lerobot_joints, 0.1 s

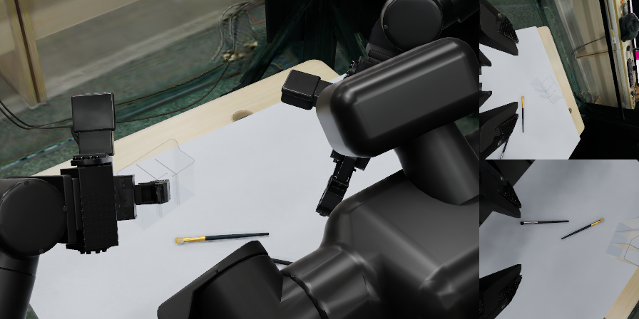R joints 35 -140 -35 -136 -146 29 -31, 320 -125 119, 20 15 -97, 61 -79 0, 82. L joints -23 63 3 -136 126 69 52, 413 191 230, 66 -36 -66, -48 -88 1, 82. Camera -332 479 1009, 61 -41 -68, -56 -83 0
{"right_j1.pos": 34.6, "right_j2.pos": -140.4, "right_j3.pos": -35.0, "right_j4.pos": -136.0, "right_j5.pos": -146.0, "right_j6.pos": 29.1, "right_j7.pos": -31.3, "right_grip.pos": 100, "left_j1.pos": -23.4, "left_j2.pos": 62.8, "left_j3.pos": 3.1, "left_j4.pos": -136.0, "left_j5.pos": 126.2, "left_j6.pos": 68.8, "left_j7.pos": 52.1, "left_grip.pos": 100}

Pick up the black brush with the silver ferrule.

{"right_j1.pos": 40.1, "right_j2.pos": -146.7, "right_j3.pos": -38.0, "right_j4.pos": -133.7, "right_j5.pos": -147.4, "right_j6.pos": 25.6, "right_j7.pos": -31.7, "right_grip.pos": 100, "left_j1.pos": -23.4, "left_j2.pos": 62.8, "left_j3.pos": 3.1, "left_j4.pos": -136.0, "left_j5.pos": 126.2, "left_j6.pos": 68.8, "left_j7.pos": 52.1, "left_grip.pos": 100}
